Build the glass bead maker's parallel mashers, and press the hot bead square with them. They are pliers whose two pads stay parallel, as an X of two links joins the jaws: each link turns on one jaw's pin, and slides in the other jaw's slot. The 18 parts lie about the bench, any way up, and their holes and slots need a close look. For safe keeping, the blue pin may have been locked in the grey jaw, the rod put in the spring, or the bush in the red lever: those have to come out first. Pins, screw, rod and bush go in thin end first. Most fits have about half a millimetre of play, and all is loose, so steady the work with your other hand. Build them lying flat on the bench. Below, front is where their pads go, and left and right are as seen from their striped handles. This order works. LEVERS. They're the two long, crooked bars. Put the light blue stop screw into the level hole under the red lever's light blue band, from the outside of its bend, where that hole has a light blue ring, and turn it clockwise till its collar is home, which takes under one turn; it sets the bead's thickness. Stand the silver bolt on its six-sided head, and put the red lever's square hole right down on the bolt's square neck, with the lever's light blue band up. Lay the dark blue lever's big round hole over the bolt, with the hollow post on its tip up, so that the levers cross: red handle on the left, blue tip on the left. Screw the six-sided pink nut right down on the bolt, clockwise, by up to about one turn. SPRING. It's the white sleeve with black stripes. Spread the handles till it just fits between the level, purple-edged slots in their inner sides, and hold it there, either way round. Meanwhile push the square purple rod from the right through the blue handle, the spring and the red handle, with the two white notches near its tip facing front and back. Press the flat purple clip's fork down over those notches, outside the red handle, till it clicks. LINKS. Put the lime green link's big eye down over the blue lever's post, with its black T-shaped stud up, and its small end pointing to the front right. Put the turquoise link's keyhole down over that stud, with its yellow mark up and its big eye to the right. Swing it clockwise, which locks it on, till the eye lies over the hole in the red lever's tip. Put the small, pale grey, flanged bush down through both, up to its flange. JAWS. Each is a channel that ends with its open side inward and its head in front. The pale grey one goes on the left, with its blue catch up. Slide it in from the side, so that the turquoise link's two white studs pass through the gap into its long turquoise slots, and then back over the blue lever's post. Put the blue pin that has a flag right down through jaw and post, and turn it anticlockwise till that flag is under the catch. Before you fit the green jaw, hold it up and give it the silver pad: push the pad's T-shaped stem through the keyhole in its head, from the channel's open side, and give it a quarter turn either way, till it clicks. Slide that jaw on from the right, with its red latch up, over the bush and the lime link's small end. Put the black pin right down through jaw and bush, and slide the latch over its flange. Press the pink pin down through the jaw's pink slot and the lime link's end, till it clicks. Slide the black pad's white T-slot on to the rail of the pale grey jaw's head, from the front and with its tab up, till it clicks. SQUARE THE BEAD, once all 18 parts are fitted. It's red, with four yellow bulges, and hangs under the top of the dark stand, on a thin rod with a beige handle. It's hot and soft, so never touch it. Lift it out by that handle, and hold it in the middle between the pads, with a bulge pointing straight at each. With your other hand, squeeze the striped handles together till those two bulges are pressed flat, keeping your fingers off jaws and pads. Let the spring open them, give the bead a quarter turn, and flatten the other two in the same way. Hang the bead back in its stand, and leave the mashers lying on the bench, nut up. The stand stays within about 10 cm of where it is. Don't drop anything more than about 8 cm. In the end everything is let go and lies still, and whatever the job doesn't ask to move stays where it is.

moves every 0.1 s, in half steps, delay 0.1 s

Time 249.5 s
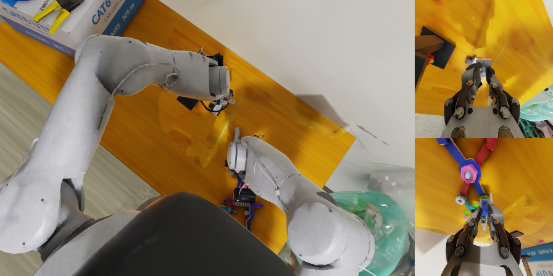C575 R524747288499600502400499505013e549623239 L513741349519596521598481499008e454618316

hold
hold
R499500498500500500490 L496476483497500488493
L492450467495498474493
L489436459494496470493
Re516512494 L492436455493498471493
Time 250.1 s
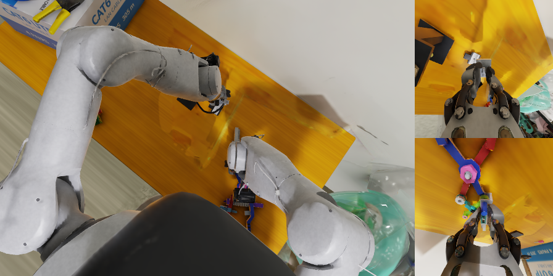C575 R524747288499600501400498505013e549623239 L511735346529594519595470500008e447613318

Re519516492 L494450463494498477493
L490452463496498476493e421486507
L487448456494498470493e405490506
L493460464493496478493
L493464464494498477493
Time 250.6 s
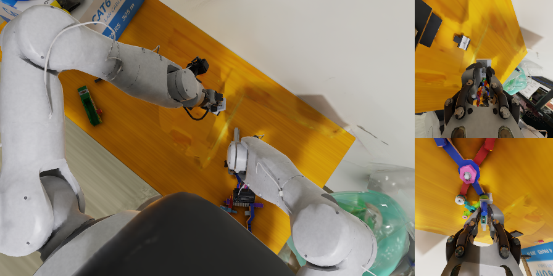C575 R523747287498600501400498505013e551625239 L509722336550585516586448504008e426607320

Re517516493 L492456455495498467493
Re519518492 L480462446491496465493
L482468445491496465493
L483476446491496465493e423538489
L482482445489496466493e429544487
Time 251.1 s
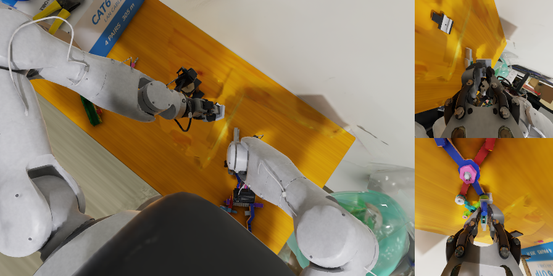C575 R523747287498600501400498505013e553626238 L507712324573567513566425509008e409609319

L480490446489494466493
L482494445492494467493
Re511512495 L479506444490496468493
Re513514494 L479512444489496466493
L478522445490496468493
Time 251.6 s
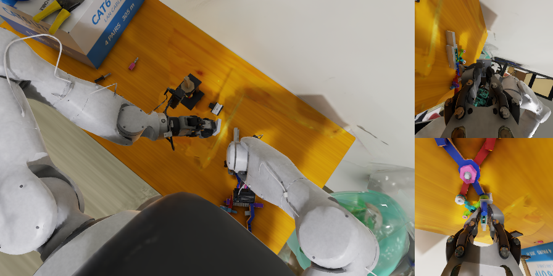C575 R523747287498600501400498505013e554627237 L504708311591539512537409516008e399621317

L481530443490498468493e507578500
L481538443490498468493e508596494
L480546446489496469493
L482548445490496471493
L483546446492496470493e416636407
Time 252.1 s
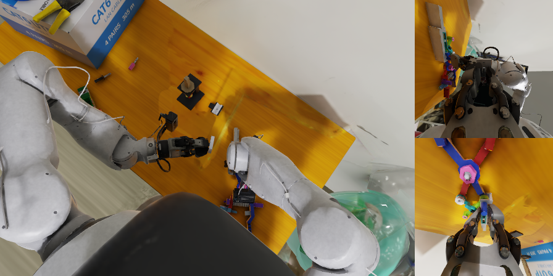C575 R523747287498600501400498505013e554628237 L500714297599510512507403523008e401641316

R501500502500500500514 L483532475493494483493e431590426
R501500502500500500505e507510496 L485522496497494492493e461544456
Re507508496 L491510504
R501498504
R502498503
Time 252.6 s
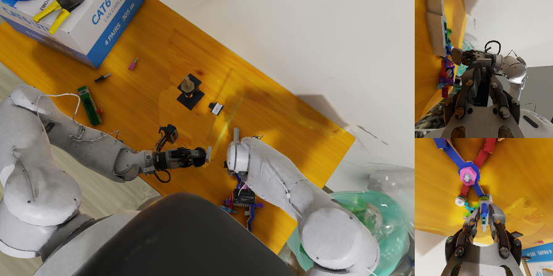C575 R523748287498600501400498505018e555629236 L498719293599500514496404526008e392656305

R502498503
R502498503
R501494502500500500511
R500490500500500500511
R498470501501502504508
R496450501499502510500
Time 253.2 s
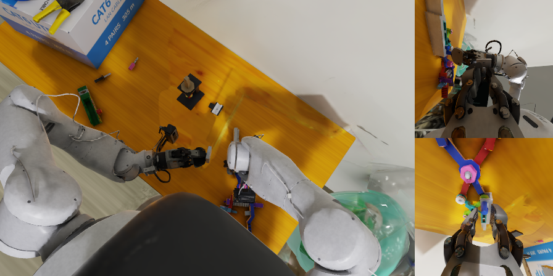C575 R523746287498600501400498505027e556628236 L498719293599499514496404526008e392656305

R491456504500504524500 Le483506485
R484470506499508534500 Le481508482
R488478503498510537507 L498502504
R484480506500510539507
R484482506500510539507
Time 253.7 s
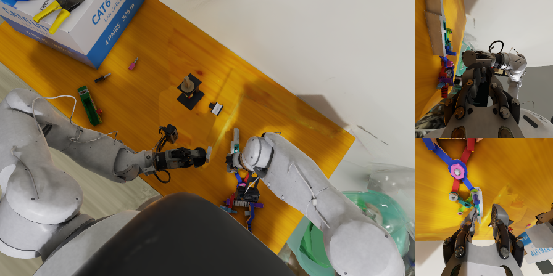C575 R519737288472596501405472510033e564627230 L498719293599499514496404526008e390657303

R483482504498510537500 Le483508482
R483480504498510537505 Le481508482
R484480506500508539500 L498502504
R486482504500508539505
R486484504498510537500
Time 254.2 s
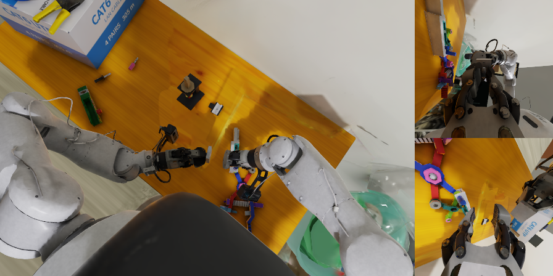C575 R515731289440580504421441516040e571634224 L498719293599499514495404526008e388658301

R483482504497510538506
R483482504498510540500 Le483508482
R484482506500510539500e503556479 Le482508481
R484484506498508537500
R483482507498508540500
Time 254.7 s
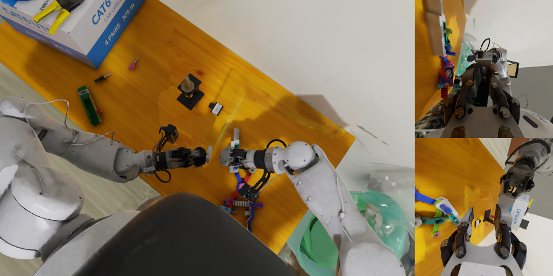C575 R510725291417555508448418522046e573646219 L498719293599499514495404526008e386659299

R483482504498510540500
R483484504499508534500
R487488502500506529500 Le486506483
R488490503498506523500 Le485508481
R491496501499504513500
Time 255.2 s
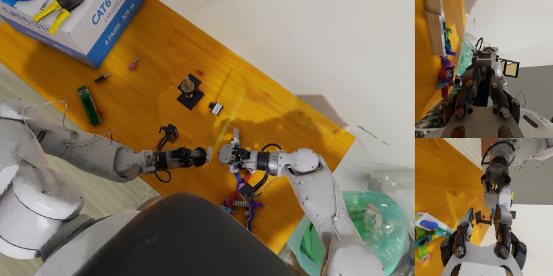C575 R507720292405527514477406526046e570657217 L498719293599499514496404526008e385659298

R491494501499502513500
R491490501499502517500
R489492502501504519500
R489492502499504517500 Le488506482
R491494501499502513500 Le488508482
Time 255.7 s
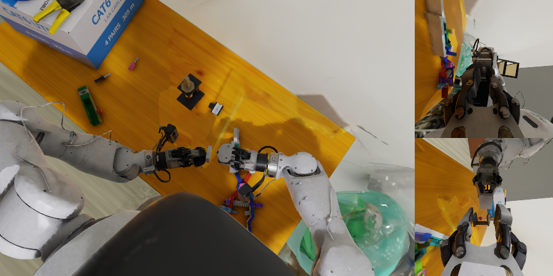C575 R505718292402514517491404527046e568662216 L498719293599499514496404526008e384660297

R494498502499500506500
hold
hold
hold
hold
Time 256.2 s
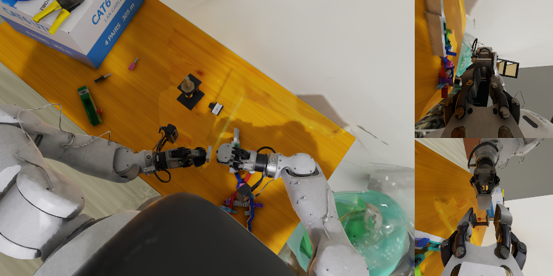C575 R505717293402510517495404527046e566664216 L498719293599499514496404526008e383661295

hold
hold
hold
R492502503501500502500
R486502504
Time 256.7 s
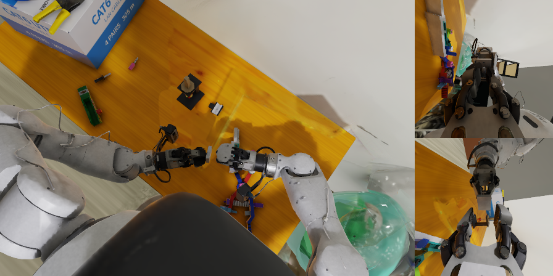C575 R504717293402510517495404527046e566664217 L498719293599499514496404526008e383661295

R483502504503498501500
R488502503
R488502503501498502495
R489504502500500500495
R487502502
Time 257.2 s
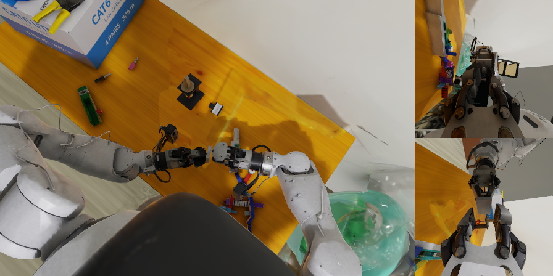C575 R501718294402509517496404526044e564665218 L498719293599499514496404526008e383661295

R488502501
R497504499500500500478
R499504498500500500478
R499502498500500500486
R499500498500498500489
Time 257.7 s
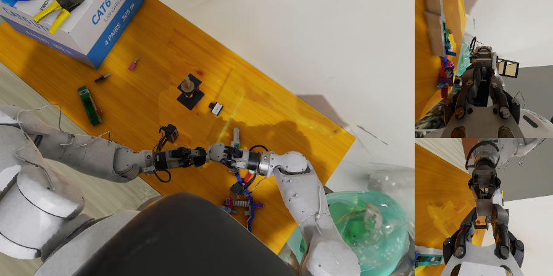C575 R499718294402508517496404526032e563666218 L498719293599499514495404526008e383661295

R499500498500498500489
R499500498500500500489
hold
hold
hold
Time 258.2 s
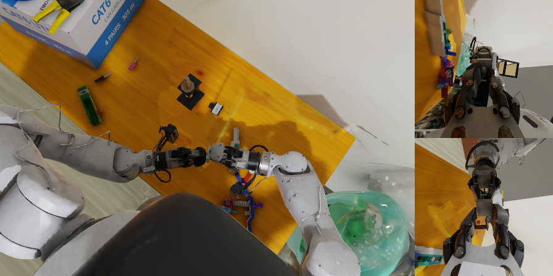C575 R499718294402508517496404526032e564665218 L498719293599499514495404526008e383661295

hold
R528492491501494487490 L500500500500500500514
R555486485500488476490 L500500500500500500510
R550488493502492482490 L499502506498498501506
R550488493503496479490 L484498498
R561488483502492470490 L468498492e477490484
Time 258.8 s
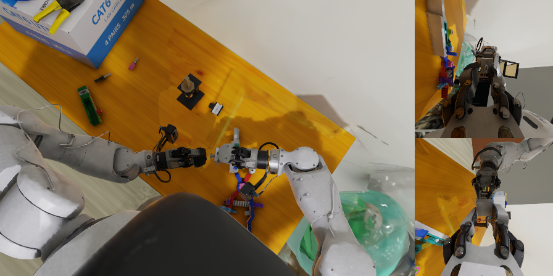C575 R506716291403520510483405525032e569658218 L498719293599500515496404527018e382660295

R557486491502496477490 L473502492e478494481
R539492493502502474490 L460508508503494512505
R534498487501506466490 L443510519507490522505
R529492493502504477490 L457506512506492516500
R511498495501508480490 L460508512505492518505
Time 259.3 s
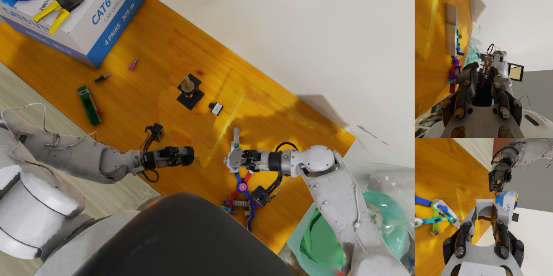C575 R517714288410543509460412524032e578645213 L487721295598508519504403524022e376654293

R501510494500516471490 L448514523506488527500
R503500493501510480490 L462508516505492518500
R486504497499514484490 L463506513505492518500e483466497
R472518502497526478490 L448512523509488528500e482454498
R455518497497526478490 L435516529510484532507
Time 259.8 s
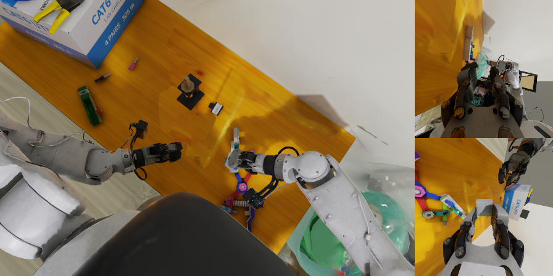C575 R515717288423560520447421531032e582637209 L476724300592526529521404519026e372644294

R451518499497528481490 L436516526507484532507
R467510498498516489490 L463506513505492518505
R486498497 L463508513505492518505
R503498505 L446516520506488527500
R503498505 L435518525508486533506
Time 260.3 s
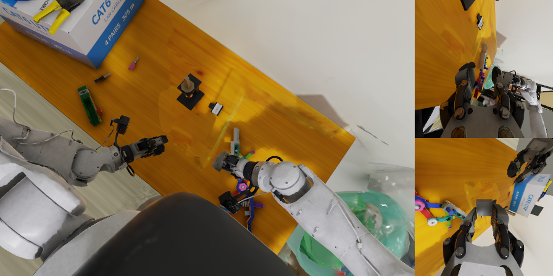C575 R507720287433569529444428541032e583635208 L463728306579544542542410516035e370634295

R503498505 L435516525508486533500
R503498505 L463508513503492519500
R502498503 L463510513505492518500
L445516522506486527500
L435518525508484533508
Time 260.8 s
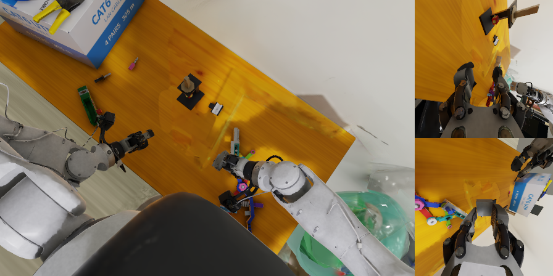C575 R507720288434569529444428541032e583635208 L449732313561559553561422516040e371628296

L437516525510486532508
L465510512504492517500
L464510515504492517500
L443514523507486529500
L437516528508484533506
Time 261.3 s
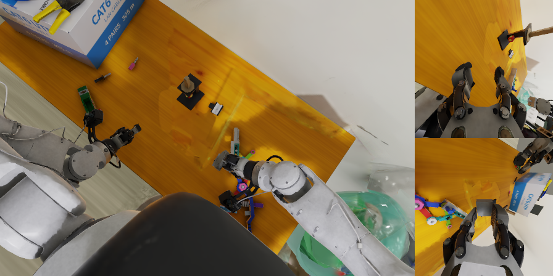C575 R508720288434569530444428541032e583635208 L434736319539567563576438519048e371626296

L442514529508486530506
L471508517506492516500
L468508517507490517500
L447514526509486528500
L469510518504492517500
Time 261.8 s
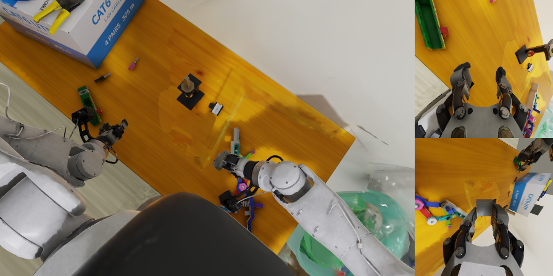C575 R508720288434569530444428541032e583635208 L420740325514569571587457525053e371629296

L469508518506492516500
L447512526509486528500
L466510518505490518500
L470510520506492516506
L450514526508488526506
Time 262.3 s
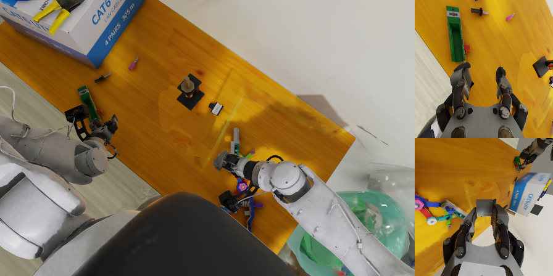C575 R508720288434569530444428541032e583635208 L409742330494566575591473531054e371634295

L466510518507490517500
L474508515504492514500
L463510517505490518500
L467510519507492517500
L482506512505494511500
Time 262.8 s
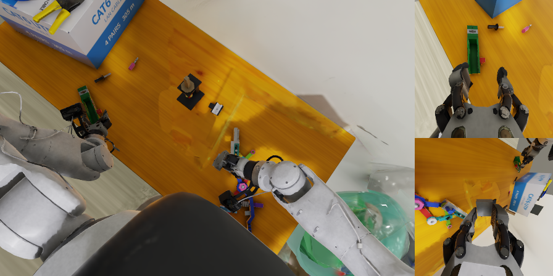C575 R508720288434569530444428541032e583635208 L398745334476559577592488538059e371641294

L485506510503494508500
L483506511503494508500
L485504510503496508500e496518486
L488504508503496508500e494516484
L487506502502496506500
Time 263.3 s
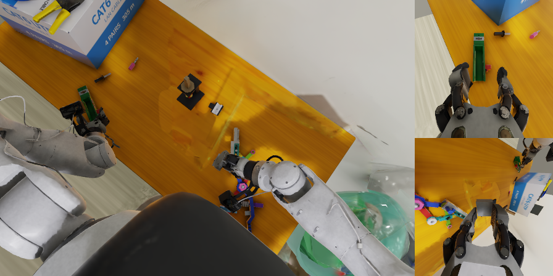C575 R508720288434569530444428541032e583635208 L394746337468554578591495541059e371645292

L489506502501496504500
L489504502501498504500
L491502504501498504500
L493502504501498504500
hold
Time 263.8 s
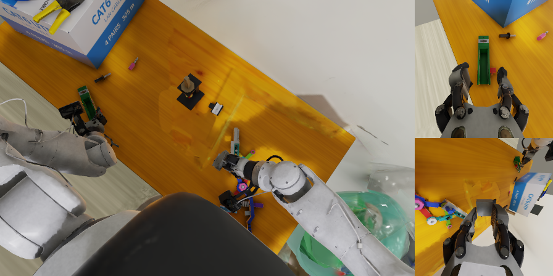C575 R508720288434569530444428541032e583635208 L390747338463552577590499543059e371647291

hold
hold
hold
L494510513500500500494
L489518527501500502494
L485520532502500503492
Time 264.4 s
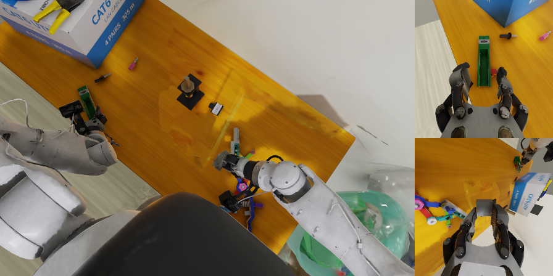C575 R508720288434569530444428541032e583635208 L390748340463551577590500544055e371648291

L487518528501500502495
L491510516
L492510513
L492512513
L493510514
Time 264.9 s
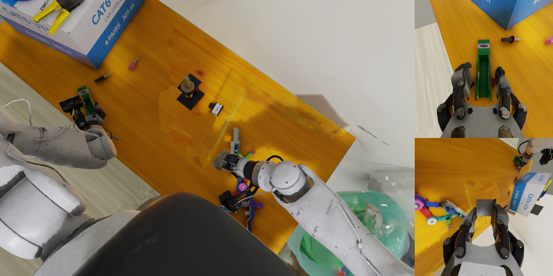C575 R508720288434569530444428541032e583635208 L387751345462550578590500544049e372650291

L497506507
L496506505500500500495
L496508508500500500495
L496508508e496508491
L496506508e496506491
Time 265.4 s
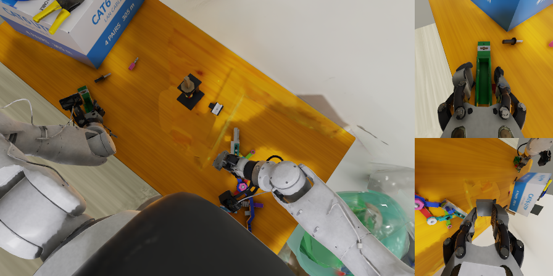C575 R508720288434569530444428541032e583635208 L386753348462550578590500544045e373651291

L493506504
L495504503498500501477
L500502500498500501477
L501500502500500500485
L500500500500500500485
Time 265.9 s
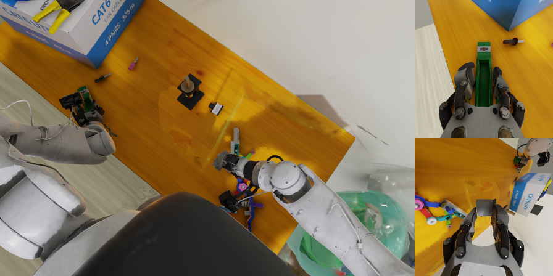C575 R508720288434569530444428541032e583635208 L385754349462550577590501544038e373652290

L500500500500500500485
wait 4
L500500500500500500514
hold
L500500500500500500496
L500500500500500500489
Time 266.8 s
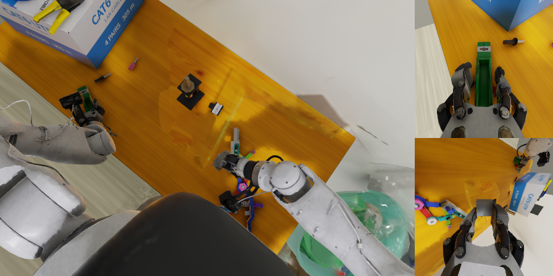C575 R508720288434569530444428541032e583635208 L385754349462550577590501544047e373652290

L500500500500500500493
hold
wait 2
L500504500500500500505
L500508500500500500505
L500508500500500500482
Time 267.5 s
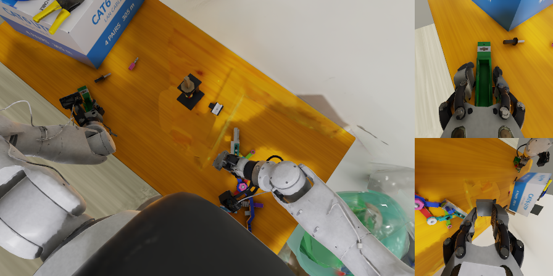C575 R508720288434569530444428541032e583635208 L385754349461550577590501544041e373653290

L500504500500500500480
L501502497500502500485
L501502497500502500485
L499502498499500498485
hold
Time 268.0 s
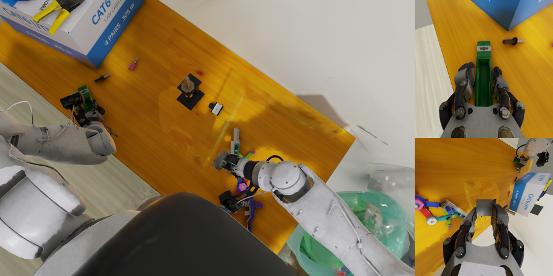C575 R508720288434569530444428541032e583635209 L385755350462550578590500544038e373653290

hold
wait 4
R489480502491494494490 L504474495498502501490
R477458506479490487490 L508446494498506501490
R465444516478486486490 L530444494498522501490
R463450517477486484490 L547460488494534502490
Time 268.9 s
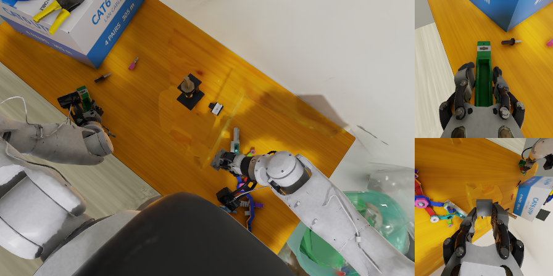C575 R505715288437575519438436546032e579631214 L387749348465552578592501540038e371647291

R462464516473488482490 L551474475491538501490
R461472517473490482490 L549474477491538501490
R461490517473492482490 L549474477491536501490
R462502516473494482490 L550474478491536501490
R478506510484496491490 L552474477491538501490
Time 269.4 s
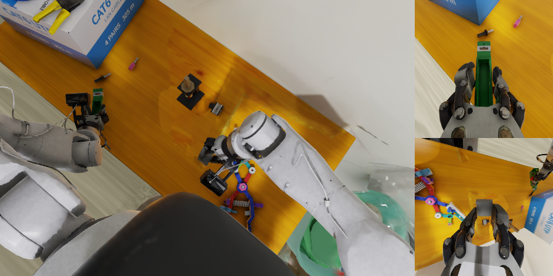C575 R496709290449586493426460553032e565622229 L400743341491560580600504508038e370634295

R493502507 L550474478494538502490
R504504502 L550476478493536500490
L550476478491536501490
Re491486504 L552474480491538501490
Re489482505 L552474480493538500490
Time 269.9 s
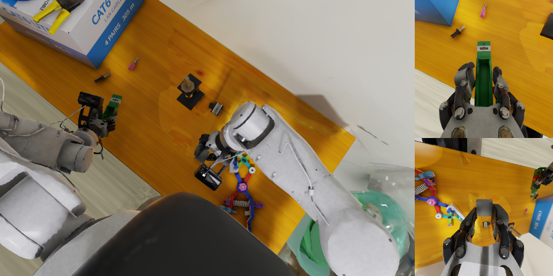C575 R494709291450586489424463554032e559622233 L413738334517567572596504474038e371623297

L550474478493536500490
L553474479493536500490
L555472482493538500490
L555472482493538500490
L555472482494538499490
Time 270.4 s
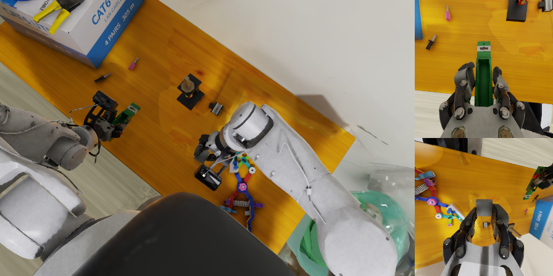C575 R494709291451586489424464554032e558620234 L426734327538574555582500443038e374612299

L555472482494536499490
L553472482493536500490
Re492486503 L555472482493538497490
Re492486503 L555472482493538497490
L555474482493538500490
